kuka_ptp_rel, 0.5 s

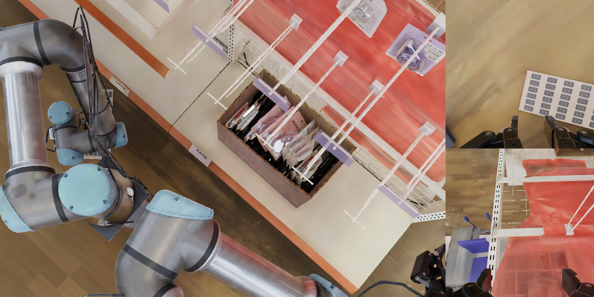R joints 11 -149 128 -85 -35 -68, 371 -368 1088, 83 0 -55, 2 100 3, 88. L joints 144 10 110 -202 -92 91, 68 599 157, -5 -14 -99, 59 79 -14, 36. Camera 98 -19 2134, 14 12 -98, 66 -75 0

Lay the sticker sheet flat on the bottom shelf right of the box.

L: PTP_REL {A1 0.83, A2 12.19, A3 -14.45, A4 -1.34, A5 0.79, A6 6.58}
L: GRIP(36.4)
